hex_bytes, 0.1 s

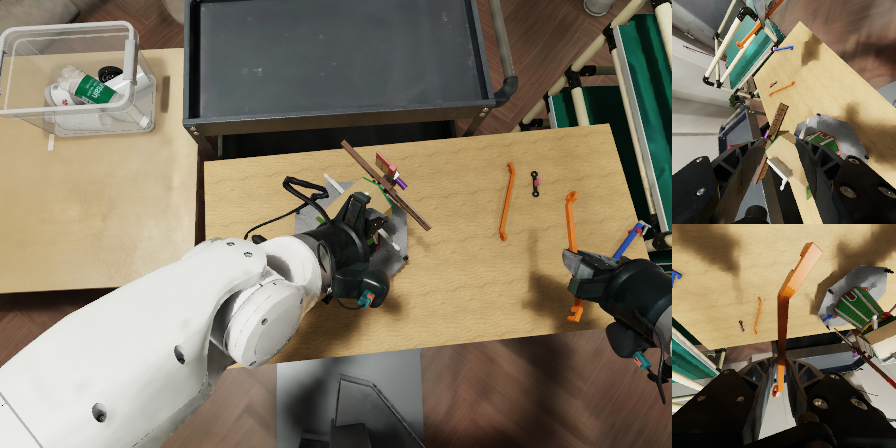R 346 552 97, -17 78 60, -98 -18 -4, 7. L 54 526 116, 55 74 37, -30 60 -74, 34. Camera 861, 0 97 24, 100 0 0

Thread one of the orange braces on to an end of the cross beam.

7CC82A7E77BC7D8719FFF82C8147F77F285A8E0877
